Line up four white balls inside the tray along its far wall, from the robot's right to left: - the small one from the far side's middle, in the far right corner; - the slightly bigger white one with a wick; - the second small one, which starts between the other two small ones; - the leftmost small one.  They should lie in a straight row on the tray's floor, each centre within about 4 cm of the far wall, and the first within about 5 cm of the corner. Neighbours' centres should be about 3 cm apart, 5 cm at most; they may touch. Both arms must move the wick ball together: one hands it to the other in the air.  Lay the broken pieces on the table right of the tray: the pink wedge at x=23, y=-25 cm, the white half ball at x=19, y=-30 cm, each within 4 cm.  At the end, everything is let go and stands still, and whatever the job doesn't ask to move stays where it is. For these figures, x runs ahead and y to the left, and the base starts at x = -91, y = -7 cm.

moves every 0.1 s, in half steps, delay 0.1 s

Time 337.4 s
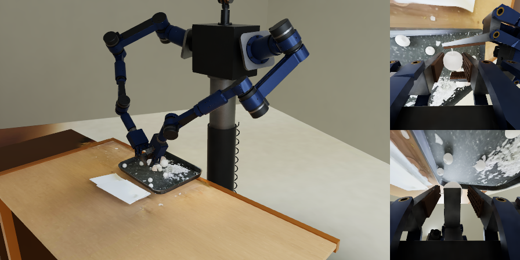C520 R443683634551566445573500568048 L440683636462582543454443568030 E500547

R500500500500500500488
R500500500500500500488
R500498500500500500488
R500498500500500500488
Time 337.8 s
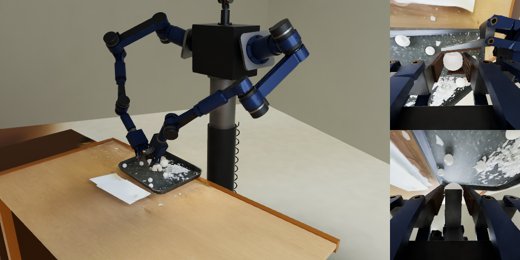C520 R442683634551566445573500568032 L440683636462582543454443568030 E500547

R500498500500500500488
R500500500500500500488
R500500500500500500494
R500498500500500500494
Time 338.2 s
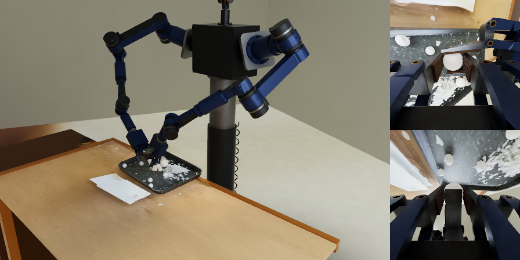C520 R442683634551566445573500568029 L440683636462582543454443568030 E500547

R500498500500500500494
R500500500500500500504
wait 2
L500498500502500501520
L500498500502500501520
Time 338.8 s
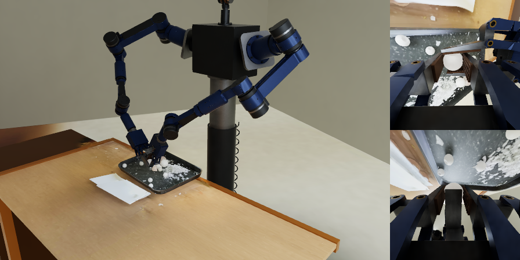C520 R442683634551566445573500568029 L440683636462582543454443569033 E500547

L500500500500500500514
hold
hold
hold
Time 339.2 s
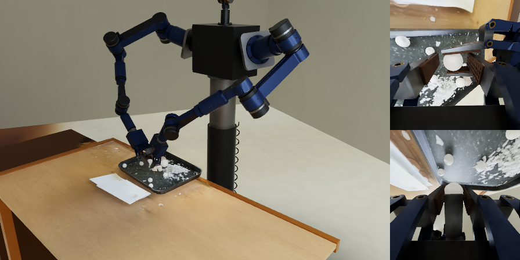C520 R442683634551566445573500568029 L440683636462582543455443568048 E500547

hold
L505490494
L509478489
L511476488
L509476487
L509476487
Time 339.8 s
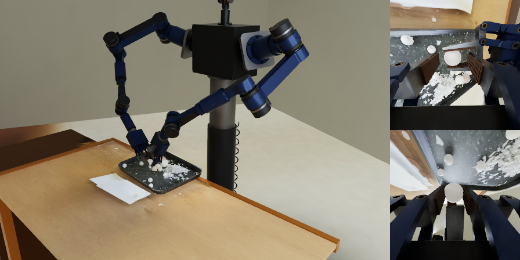C520 R442683634551566445573500568029 L442680634462582543455443568048 E500547

L509476487
L508480488
L504490493
hold
